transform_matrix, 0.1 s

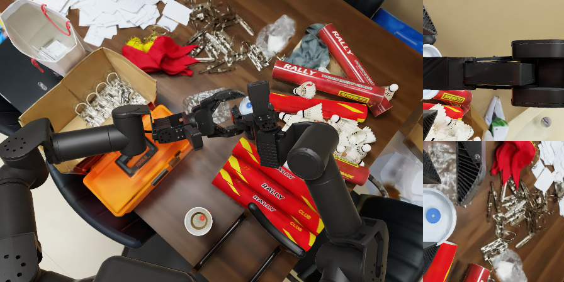R 561 -71 290, 54 30 -78, 52 -86 2, 68. L 548 -66 298, 57 -81 -8, -67 -41 -61, 85. Camera 247 -62 1169, 20 7 -98, 33 -94 0
right matrix: 0.663 0.516 0.543 0.561 0.417 -0.856 0.305 -0.071 0.622 0.024 -0.783 0.290; gripper: 0.068
left matrix: -0.465 -0.674 0.574 0.548 -0.409 -0.411 -0.815 -0.066 0.785 -0.613 -0.084 0.298; gripper: 0.085

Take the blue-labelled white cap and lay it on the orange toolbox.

right matrix: 0.661 0.517 0.544 0.561 0.418 -0.856 0.306 -0.071 0.623 0.025 -0.782 0.290; gripper: 0.055
left matrix: -0.464 -0.671 0.578 0.553 -0.414 -0.413 -0.811 -0.070 0.783 -0.616 -0.086 0.298; gripper: 0.086
